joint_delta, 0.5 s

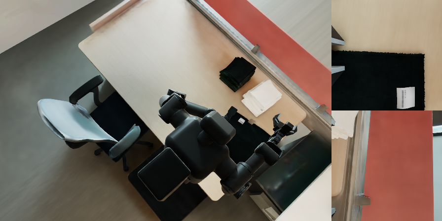R joints -4 -7 0 -116 -7 40 6, 570 -216 223, 95 15 -26, 16 -99 0, 107. L joints -20 28 -61 -109 101 17 84, 305 23 19, 26 -2 -97, 17 -98 7, 32. Camera -305 -84 1805, 21 24 -95, 76 -65 0

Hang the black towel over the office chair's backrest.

L478505472505511476493500
